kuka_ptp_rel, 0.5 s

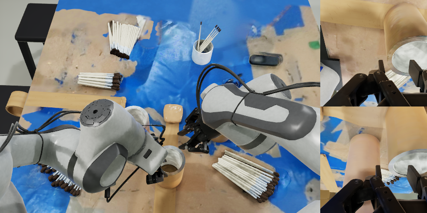R joints 43 -26 -21 -165 45 145 -110, 307 -71 184, -4 58 -82, -100 -9 -1, 41. L joints -57 -32 4 -170 -26 155 52, 217 -15 188, 2 -37 -93, 99 11 -2, 40. Camera -60 -23 993, 51 3 -86, 5 -100 0

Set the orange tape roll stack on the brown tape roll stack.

R: PTP_REL {A1 -0.60, A2 0.58, A3 0.66, A4 0.03, A5 1.41, A6 -0.06, A7 -1.27}
R: GRIP(40.1)
L: PTP_REL {A1 -0.33, A2 0.54, A3 0.11, A4 -0.10, A5 -0.55, A6 0.60, A7 0.42}
L: GRIP(39.6)
